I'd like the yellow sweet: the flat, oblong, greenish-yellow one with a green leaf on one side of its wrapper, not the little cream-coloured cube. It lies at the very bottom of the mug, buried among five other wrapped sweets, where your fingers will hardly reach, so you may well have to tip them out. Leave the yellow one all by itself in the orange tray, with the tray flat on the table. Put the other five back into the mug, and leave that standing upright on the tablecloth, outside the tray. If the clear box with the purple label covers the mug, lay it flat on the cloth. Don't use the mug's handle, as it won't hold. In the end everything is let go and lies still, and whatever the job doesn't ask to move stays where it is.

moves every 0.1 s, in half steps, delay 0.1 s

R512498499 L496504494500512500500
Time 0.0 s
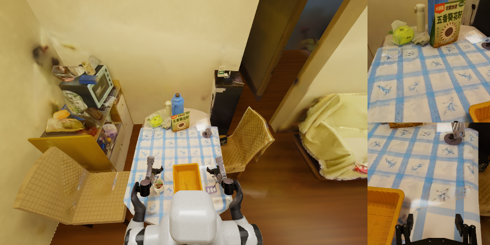C548 R559776388481560578597502522071e593766266 L454773385510556582599498490071e433766258

R522494499 L493508486502526500500
R540490498 L477518477502540502489
R548488497 L474526468502552502489
R542492499e542482495 L466528466502554504485
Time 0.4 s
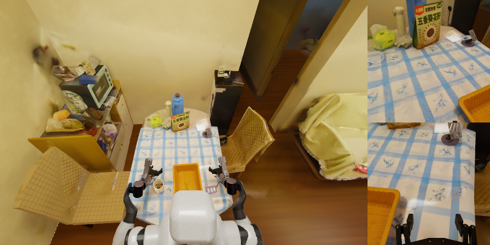C548 R566774388480560578597502523071e597765266 L454774381535553577592496461062e418757255

R528494498e538484498 L466530464502554504490
R516498499 L468530466502554502487
R506500500 L468530466500554502491
L470526468502554502487
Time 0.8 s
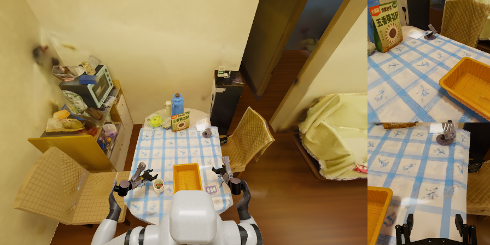C548 R569774388481560578597502522071e601763265 L451778374561551560571497430048e402744255

L470522472504554500491
Re522490501 L472522474504552500484
Re526486502 L473520476504550500488
L481512487502536500493e490480560
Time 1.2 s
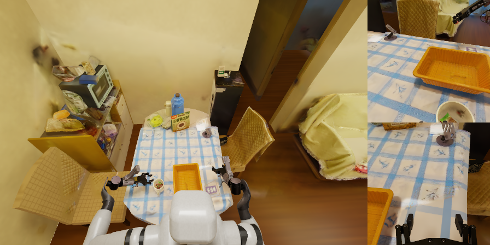C548 R569773388481559578597502522071e603762266 L446783366580550532537499407031e398738265

L488506497502522500500e487476543
L490504497500512502500
Re516492501 L496500502
Re516492501
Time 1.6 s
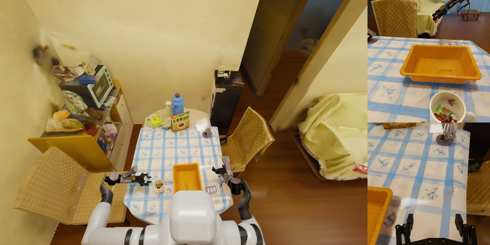C548 R569774388481560578597503522071e604761266 L444785364584550520523500403027e397736273

hold
hold
hold
hold
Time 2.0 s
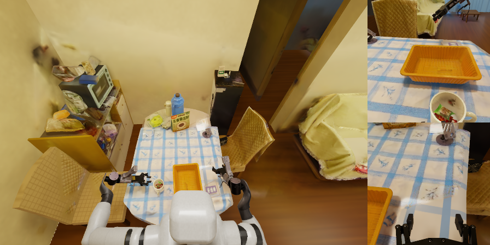C548 R569774388481560578597502522071e606760266 L444785364584550520523500403027e397736273

hold
hold
hold
L516502503
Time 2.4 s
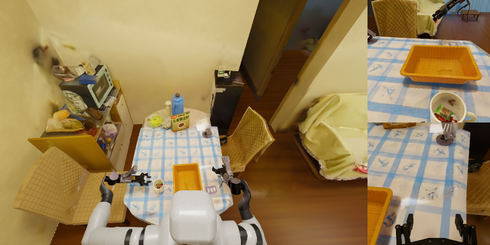C548 R569774388481560578597502522071e606760266 L444785364584550520523500403027e397736274

L532506506
L557508512
L571510514e501498514
L569518512e501498518
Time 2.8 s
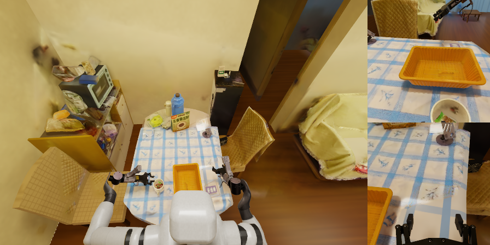C548 R569774388481560578597502522071e606760266 L454786367585549521524500403027e398738275

L554530509
L532536506
L514536503
L502528502
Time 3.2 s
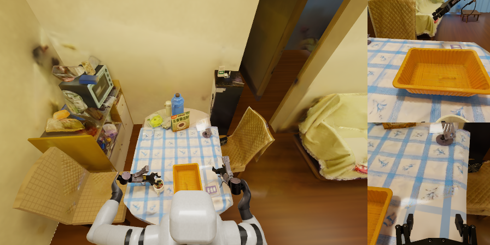C548 R569774388481560578597502522071e606760266 L461793368585550520523500403027e400739278

L502516500e494490506
L500506502502498502473e492486504
L494504500500500504473
L498502498500500502485
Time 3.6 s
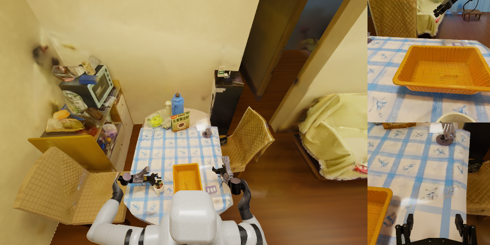C548 R569774388481560578597502522071e606760266 L462794369584550521524500403012e400739279

L500502498500500500494
L500502498500500500494
L498502498500500500494
hold
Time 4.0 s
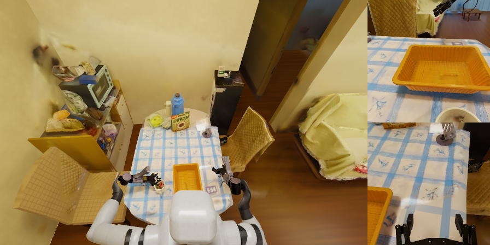C548 R569774388481560578597502522071e606760266 L462795368584550521523501403007e399739279

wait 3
L508478498504504500494
L516456499510506501494
L532418502520510501494
L542394503526514502494
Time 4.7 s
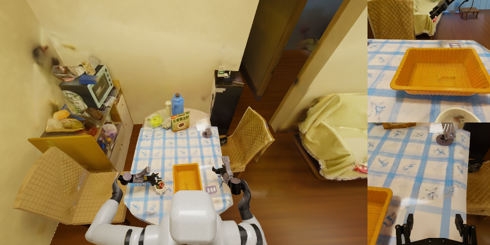C548 R569774388481560578597502522071e606760266 L464790367584550520520505402007e398737278

L556400501536518502494
L564416502544520503494
L572434498548524503494e498494506
L576446499552524503494e503502510
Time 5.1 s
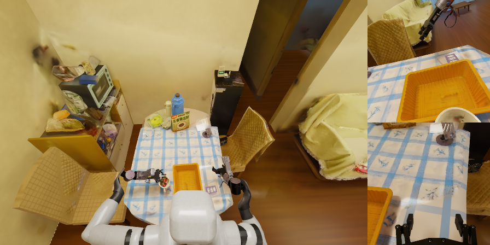C548 R569774388481560578597502522071e606760266 L477772367586546522505534406008e397735277

L580458497552524503494
L584462495550526503494
L584470495550526503494
L584474497552524501494
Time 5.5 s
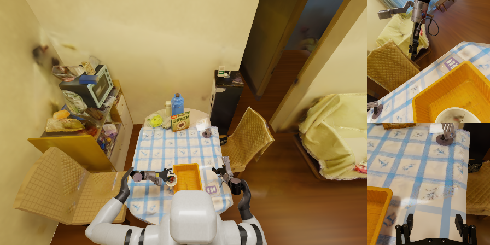C548 R569774388481560578597502522071e606760266 L492767367587543523487566426008e399738280

L582496495550524501494
L580514495548524501494
L576532497546522501494
L572540496546518501494
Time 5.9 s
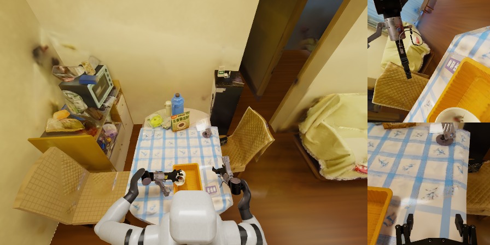C548 R569774388481560578597502522071e606760266 L507772366590538522474587458007e407746283

L570544494544518501494
L570542494544518501494
L560536496542516501494
L551530491540516500494
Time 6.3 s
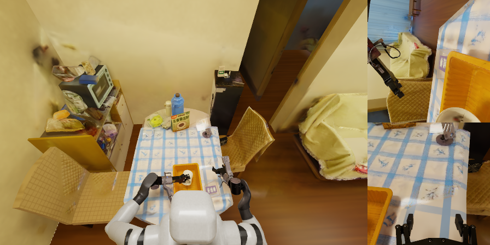C548 R569774388481560578597502522071e606760266 L520782365591534523467594492007e415753284

L529518492538516504494
L510510493534514504494
L502502498534512504494
L498502502534510506494
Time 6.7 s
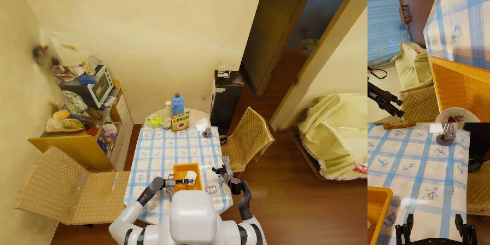C548 R569774388481560578597502522071e606760266 L523787363592532522464591520007e418755285

L498498508532510506494
L497496512528508504494
L495494518526508504494
L495494518526508506494
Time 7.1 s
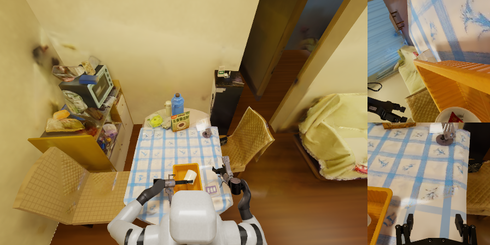C548 R569774388481560578597502522071e606760266 L522789364592532522462584539007e416754286

L495494522528508506494
L495496520528508504494
L493496520528508504494
L493496520526508504494
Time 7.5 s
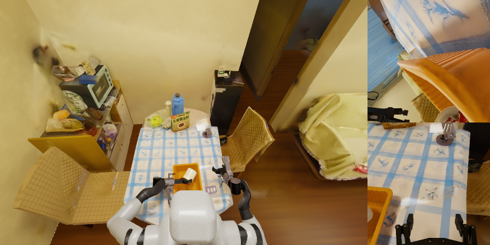C548 R569774388481560578597502522071e606760266 L521790367592532522461572558007e415751289

L495492520528508504495
L493490518528510506495
L493484516528510506495
L491480515530508504495
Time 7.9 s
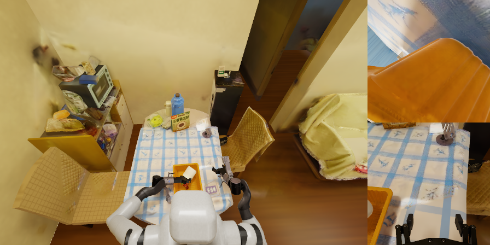C548 R569774388481560578597502522071e606760266 L519790369592532522463557573007e414749292

L491480513532510504495
L491482511534512506495
L491480511536512506495
L491480509536510506495
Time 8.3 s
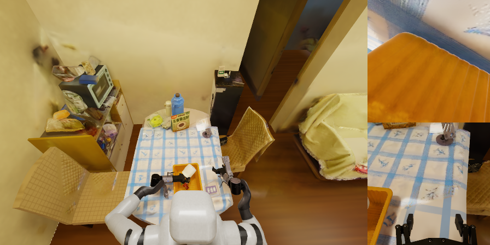C548 R569774388481560578597502522071e606760266 L517789371592532522466540585007e412747293

L494482508526508506495
L500482506516506503495
L502484506510504499495
L504486504
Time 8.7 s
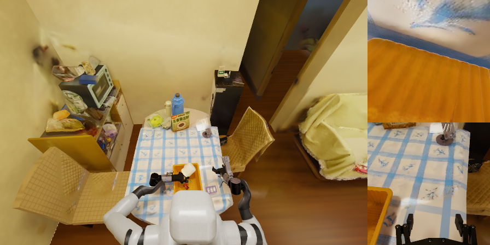C548 R569774388481560578597502522071e606760266 L516787372592532522470525592007e411745294

L502490504
L502490504
L502490504
L502490504
L502492504
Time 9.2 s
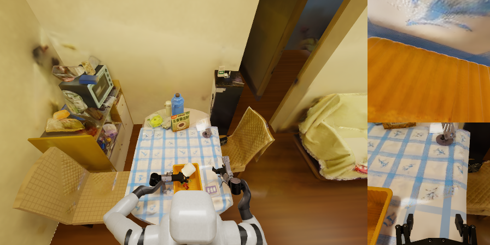C548 R569774388481560578597502522071e606760266 L516787372592531522470524592007e411745294

L502494502
L502496502
hold
hold
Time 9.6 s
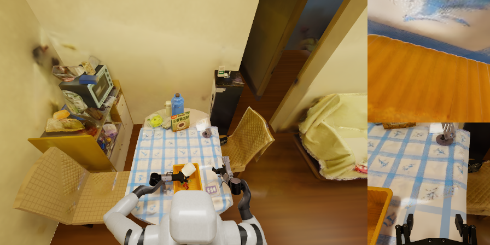C548 R569774388481560578597502522071e606760266 L516786372592531522470524592007e411745294

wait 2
L498492500486494499495
L494488500472490496495
L490478499458484493495
L486474501446480493495
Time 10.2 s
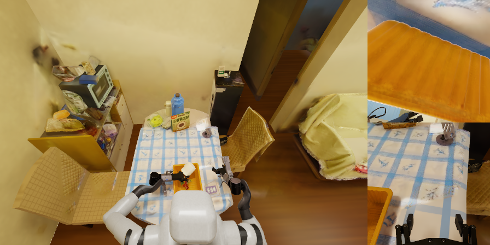C548 R569774388481560578597502522071e606760266 L515783373592532523464542583007e410745294

L484466499442480490495
L484462499442480490495
L484462497442480492495
L484460497442480492495
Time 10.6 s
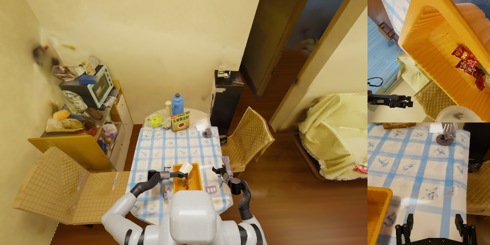C548 R569774388481560578597502522071e606760266 L512776373591536522458575550007e409744292

L478460499444478491495
L472462500446476491495
L462472500446476491495
L456480499444476493495
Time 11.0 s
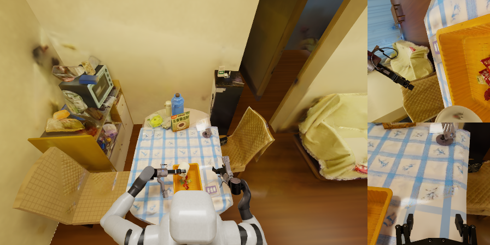C548 R569774388481560578597502522071e606760266 L508768373590537523459590512007e408744290

L452486501444474493495
L454486501446474493495
L454496501446474493495
L454500501446476493495
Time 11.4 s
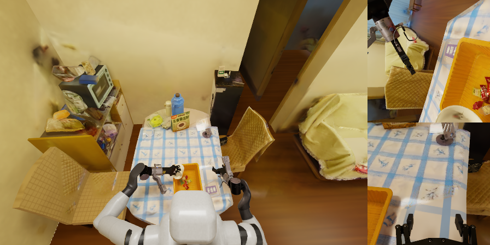C548 R569774388481560578597502522071e606760266 L498764374588541525470587461007e402738288

L452508501444476493495
L452514503444474493495
L452516503446472493495
L452516503446472491495
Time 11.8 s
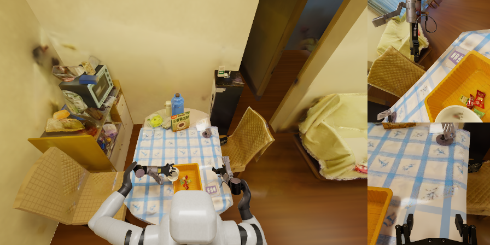C548 R569774388481560578597502522071e606760266 L490765374586545523484568428007e399734287

L452520503444474491495
L454526503444474491495
L454536503446474493495
L452544503448474493495
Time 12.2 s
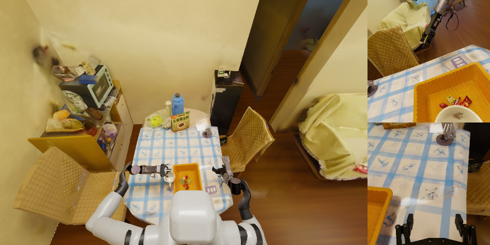C548 R569774388481560578597502522071e606760266 L480770375585548521508528404007e398733286

L454576503454476493495
L458606501460478494495
L476596495474486496495
L490572495488494499495
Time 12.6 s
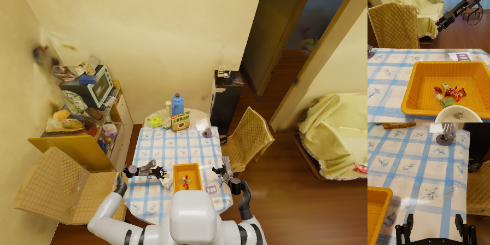C548 R569774388481560578597502522071e606760266 L472784376584550521522503403007e399735286

L498550498
L500544496
L500524494
L500510496
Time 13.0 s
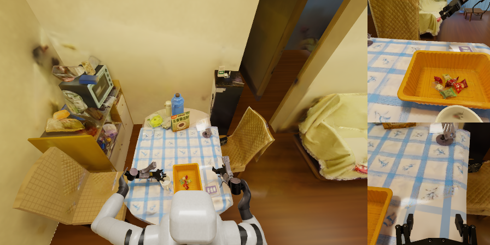C548 R569774388481560578597502522071e606760266 L471794376584550521524500403007e402738287

L500506496
L500504496
L498506496
L498506496
L500504496
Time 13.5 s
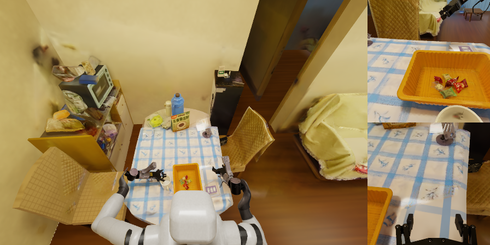C548 R569774388481560578597502522071e606760266 L471794376584550521524500403007e402739287

L500504496
L500504496
L500504498
L500504498
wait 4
L500502498500502500521
L500502498500502500521
L498500502500500500516
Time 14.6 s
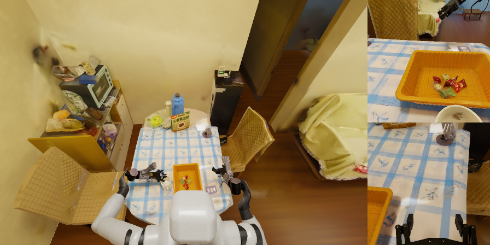C548 R569774388481560578597502522071e606760266 L472794376584550520523500403017e402739287

L498494504
L500494504
L500494502
L500496502
L500472502
L500450500
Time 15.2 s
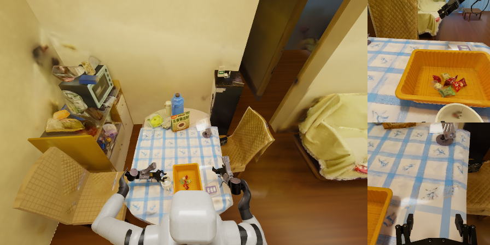C548 R569774388481560578597502522071e606760266 L471793375584550520524499403026e401738287

L512436497505510508500
L527438492509520517500
L545464487514532529510
L555494479518542537510
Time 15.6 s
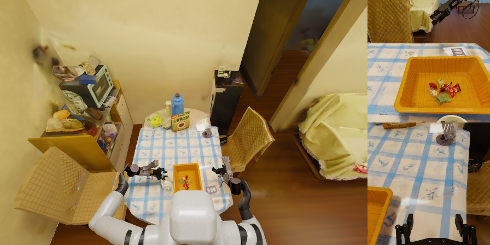C548 R569774388481560578597502522071e606760266 L475784374579560512511507401029e401734291

L568504476518546539506
L567504478518546539500e526474572
L567510478518548539508e531468576
L563520480518548541508
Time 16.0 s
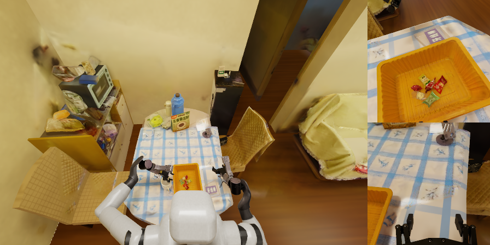C548 R569774388481560578597502522071e606760266 L487787369559581498474516405038e406731303

L565524478518548539505
L568524476518548539500
L566524476516546539509e567456582
L568524476516546539509e579446583
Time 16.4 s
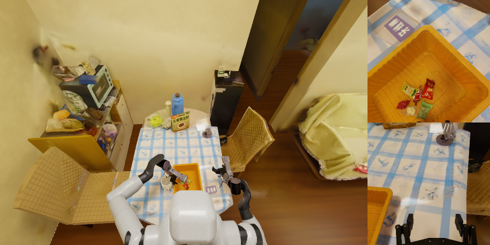C548 R569774388481560578597502522071e606760266 L500793364532595492440514421045e418727318

L557524483518546541506
L557522481518546539500
L543516485512532529500
L531512488507520518500e560456534
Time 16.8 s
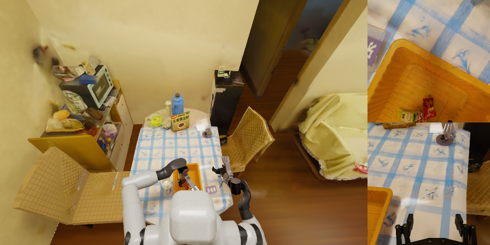C548 R569774388481560578597502522071e606760266 L510798360504600498418502443050e433719330

L512506499505510510500e531462520
L500500506504504504500
L498500504
hold
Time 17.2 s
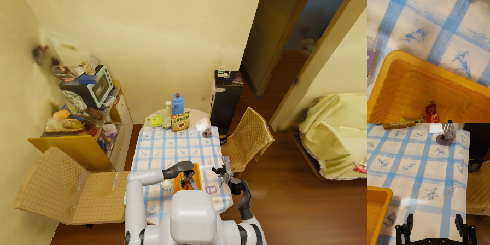C548 R569774388481560578597502522071e606760266 L511799360500600500416500446050e439716333

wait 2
L502522498500506500500
L504546494500512500500
L502562492500508502500
L500564494e522496507
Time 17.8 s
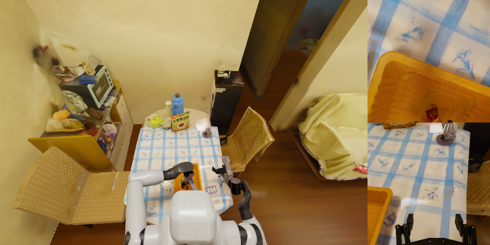C548 R569774388481560578597502522071e606760266 L512806360500600501413500450050e440716333

L500544494e517480509
L492518504
L498504504500500500460
L500502500500500500460
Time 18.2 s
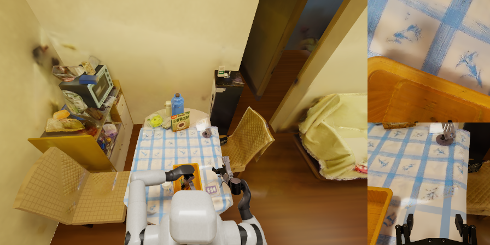C548 R569774388481560578597502522071e606760266 L512812359500600500413500451039e443716334

L500500500500500500462
L500500500500500500470
L500500500500500500470
L502500500500500500470
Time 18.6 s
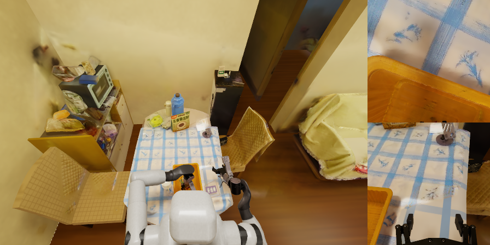C548 R569774388481560578597502522071e606760266 L512812359500600500413500451031e442715334

L500500500
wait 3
L500476498
L500450500
L496412504
L486390505e476408507
L449406513e450404495
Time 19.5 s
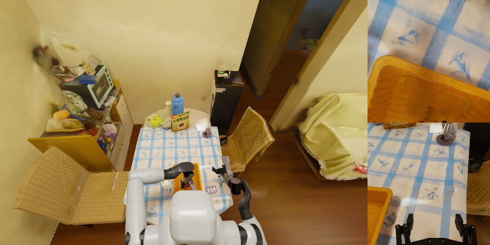C548 R569774388481560578597502522071e606760266 L511800358500600498413499450031e439710334

L406432522
L385460517
L383474515
L385486513e429450456
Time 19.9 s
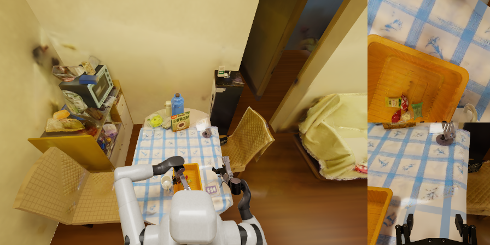C548 R569774388481560578597502522071e606760266 L491787362500600500413500451031e424695329

L389490513e439450456
L413494511
L441500508
L476502503
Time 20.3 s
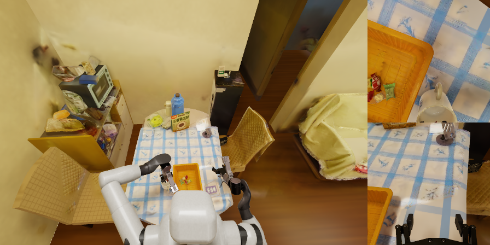C548 R569774388481560578597502522071e606760266 L473786363500600500413500451031e414690322

L492500502e500486498
Le504486500
hold
hold
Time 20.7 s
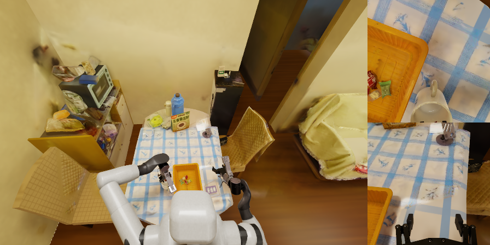C548 R569774388481560578597502522071e606760266 L472786364500600500413500450031e413688321

hold
L502514498
L504530498
L504544496
L502550498e517510515
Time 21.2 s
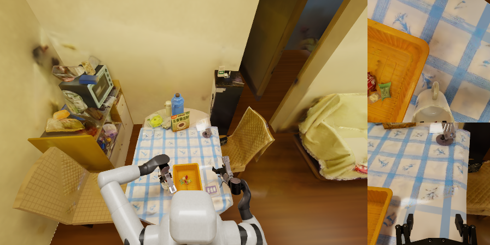C548 R569774388481560578597502522071e606760266 L473790364500600500413500451031e414689322

L500540498e515502511
L496524498
L498510500500500500514
L498504500500500500509
